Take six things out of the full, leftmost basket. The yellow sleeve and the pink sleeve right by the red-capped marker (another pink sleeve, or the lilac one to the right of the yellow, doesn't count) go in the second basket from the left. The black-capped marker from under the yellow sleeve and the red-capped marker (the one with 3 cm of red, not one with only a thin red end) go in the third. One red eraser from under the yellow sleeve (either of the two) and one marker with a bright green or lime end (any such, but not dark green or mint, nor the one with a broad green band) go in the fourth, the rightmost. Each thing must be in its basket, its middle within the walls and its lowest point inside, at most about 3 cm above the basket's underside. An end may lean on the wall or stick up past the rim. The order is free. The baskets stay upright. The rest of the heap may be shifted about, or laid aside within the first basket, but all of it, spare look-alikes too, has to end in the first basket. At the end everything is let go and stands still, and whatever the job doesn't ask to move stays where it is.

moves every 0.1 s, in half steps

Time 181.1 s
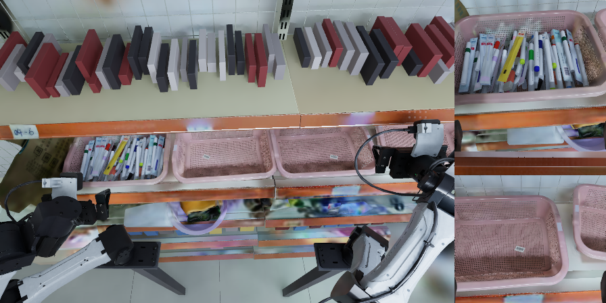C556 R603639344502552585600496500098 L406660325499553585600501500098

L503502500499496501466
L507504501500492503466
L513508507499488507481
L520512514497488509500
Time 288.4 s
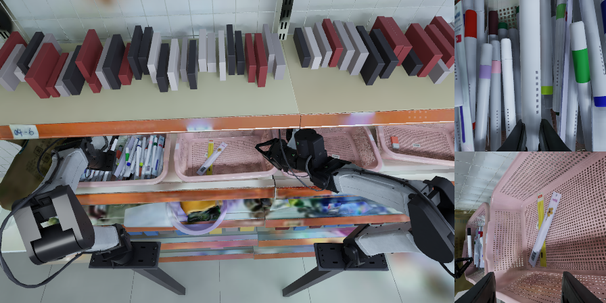C556 R523679369431546556553585496045 L395694368492589545599513492011

R456466525507510518500 L525474497511502497490
R462462527509510517500 L523484497507500496490
R462462527510508515500 L521486501507500496490
R462466525509508514500 L521484501508500497490
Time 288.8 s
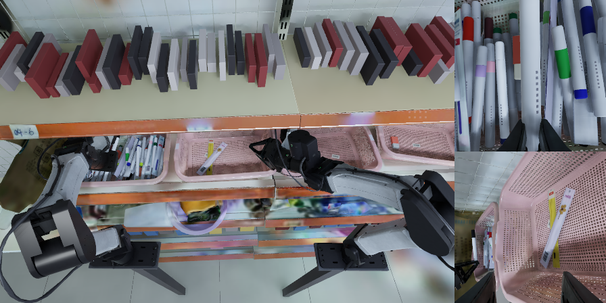C556 R518678370429542556549587496045 L398691366492587548599513492011

R466470523509508514500 L517484503510500498490
R471470522507508513500 L514484503510500498490
R471470522509506511500 L513486504508500500490
R471470522509506511500 L511486506508500500490
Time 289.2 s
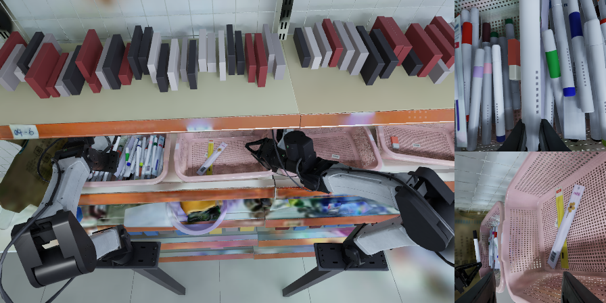C556 R515677370428540557546589496045 L400688366493586551599514492011

R471470522509506511500 L511488506508500500490
R478472520507506510500 L506492506507498498490
R483474520509506508500 L504496507
R486474520507506507500 L502496510
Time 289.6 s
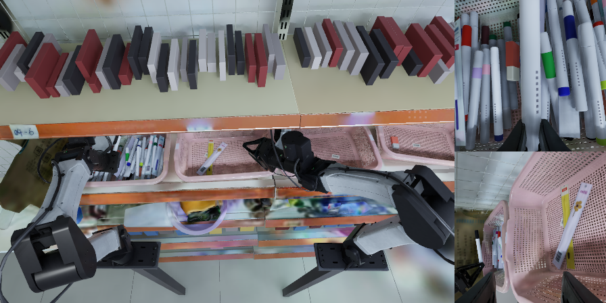C556 R513677370427539557545589496045 L401687365493585552599514492011

R486476520507506507500 L502498510
R488478519507506507500 L502498510
R488478519507506507500 L502496510
R490480516506506506500 L502496510
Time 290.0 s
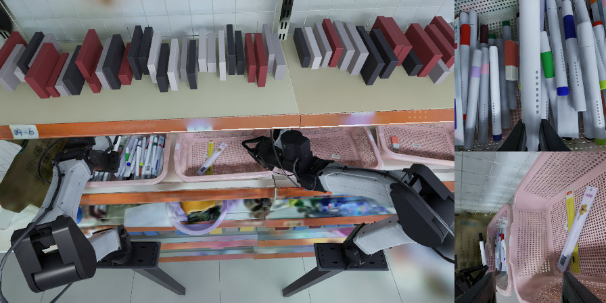C556 R512675371427536558543590497045 L402687365493585552599513492011

R494486511504504504500 L499496510
R497492506 L497496509
L499498507
L499498504
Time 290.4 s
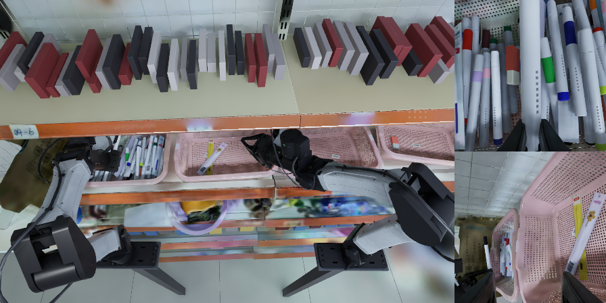C556 R512673372428534560541591498045 L402687366493584554599513493011

hold
hold
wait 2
L527500498500500492490
L554498497501498482490
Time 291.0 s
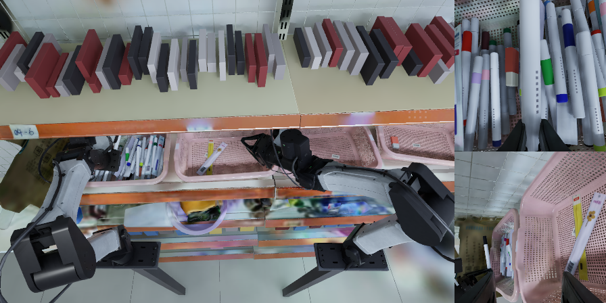C556 R512673372428534560541591498045 L403687367494584554599512493011

L581494495502498472490
L590492490502496466490
L588492488502494463490
L590494485501492462490
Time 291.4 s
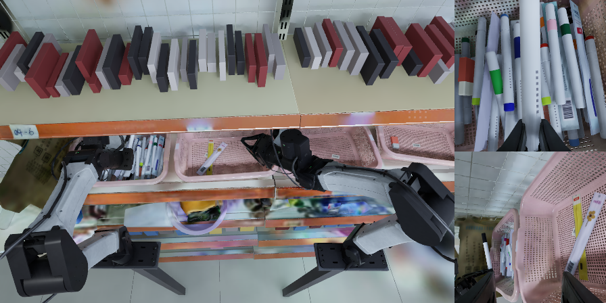C556 R512673372428534560541591498045 L417685367506582557600499492011

L590496485500490460490
L588492488501490462490
L588490490501490462490
L588488493502490460490
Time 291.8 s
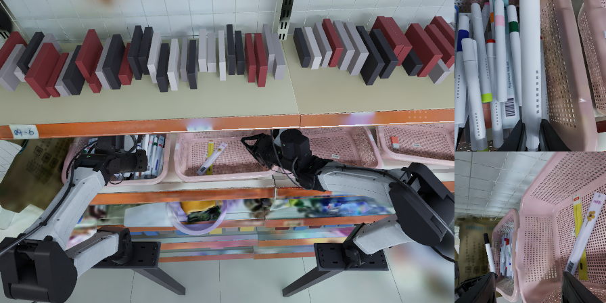C556 R512673372428534560541591498045 L431685364518581556598482493011

L585486496504490462490
L585484499502490460490
L588482502502492460490
L585482505501494462490
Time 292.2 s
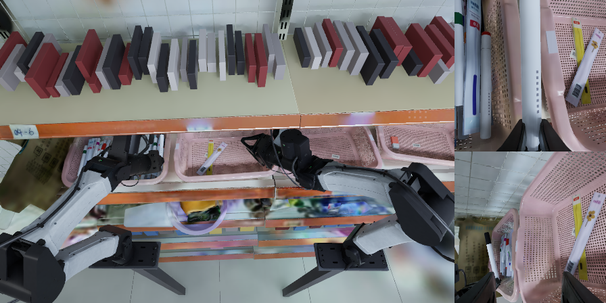C556 R512673372428534560541591498045 L445684363531576557594466495011

L586484506498496462490
L588486507497496460490
L582486507495498462490
L585484507494500460490
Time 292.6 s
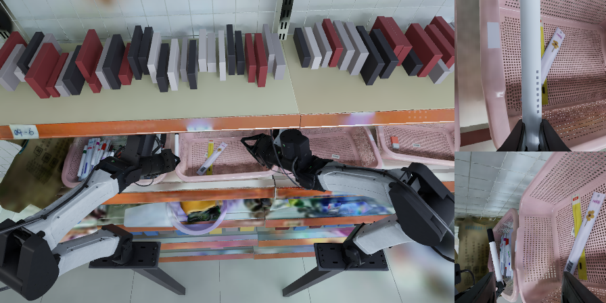C556 R512673372428534560542591498045 L458684363544571555587450496011

L589482509494502460490
L584484509492502465490
L586480509494504463490
L591476510494504460490
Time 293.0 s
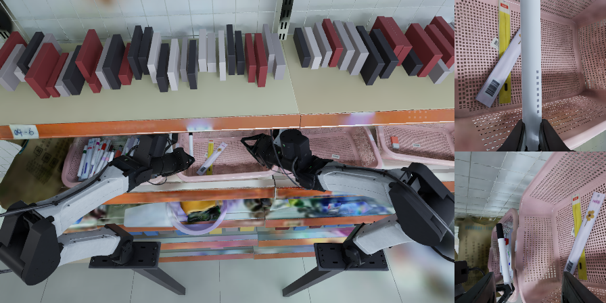C556 R512673372428534560542591498045 L470684363555567550578437498011

L585474510495506462490
L588472510497506460490
L592468512495506459490
L586468509498506462490
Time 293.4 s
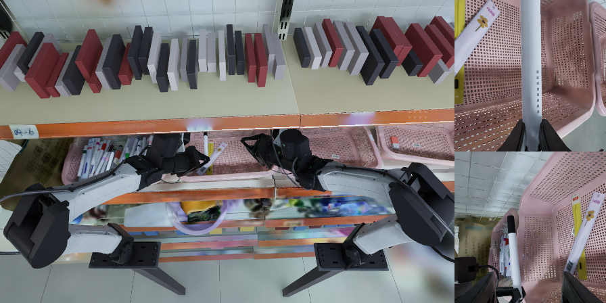C556 R512673372428534560542591498045 L483684364566560545567426500011

L584468509497506463490
L578462512500506463490
L572462512500506466490
L564462512501504470490
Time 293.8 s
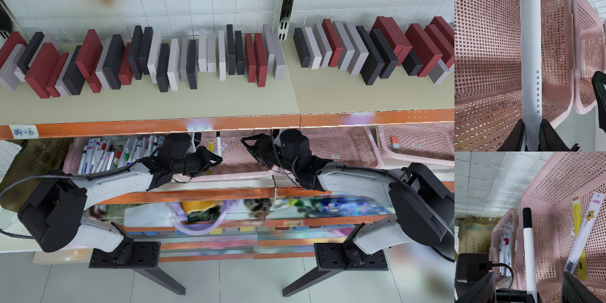C556 R512673372428534560542591498045 L493685364575553541557418503011

L550460512504504476490
L544458512505504477490
L541458512505504480490
L540462511505504480490
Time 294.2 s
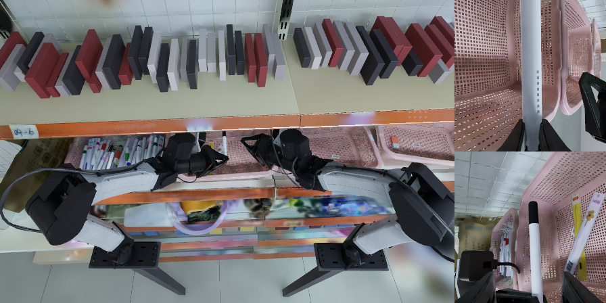C556 R512673372428534560542591498045 L498684364578548540550414504011

L538464509505504483490
L535466509504504484490
L534466508504504484490
L533466509505504486490
